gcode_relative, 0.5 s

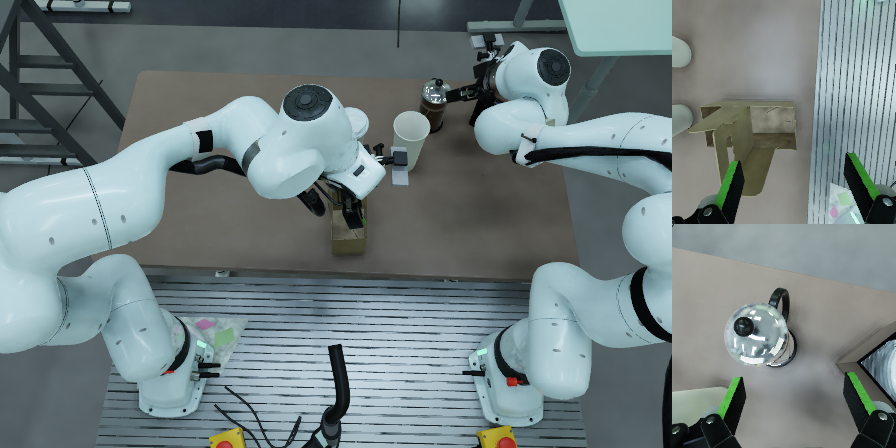R 592 -289 163, 51 25 -83, 32 -94 -9, 89. L 229 -25 262, 5 -25 -97, -100 -9 -3, 89. Camera -249 10 1164, 43 1 -90, 3 -100 0

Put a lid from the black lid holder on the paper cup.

T1 G91 G1 X1.2 Y-35.8 Z26.1 A-2.8 B11.0 C-12.5 S89.4
T2 G91 G1 X56.5 Y14.4 Z11.3 A-9.6 B-1.3 C2.4 S88.9
